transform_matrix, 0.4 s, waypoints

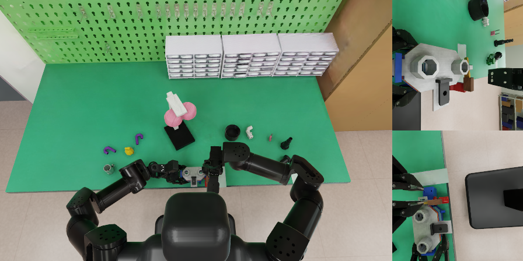R 360 -75 131, 2 3 -100, 8 100 3, 18. L 376 40 25, 3 -82 -57, -100 -3 -1, 56. Camera 28 -7 1248, 45 0 -89, 0 -100 0
right matrix: -0.996 0.083 0.019 0.360 0.083 0.996 0.028 -0.075 -0.017 0.029 -0.999 0.131; gripper: 0.018
left matrix: 0.010 -1.000 0.027 0.376 -0.573 -0.028 -0.819 0.040 0.820 -0.008 -0.573 0.025; gripper: 0.056

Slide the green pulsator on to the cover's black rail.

right matrix: -0.863 0.504 0.041 0.369 0.506 0.860 0.067 -0.162 -0.001 0.079 -0.997 0.132
left matrix: 0.011 -1.000 0.027 0.376 -0.572 -0.028 -0.820 0.040 0.820 -0.007 -0.572 0.025; gripper: 0.043
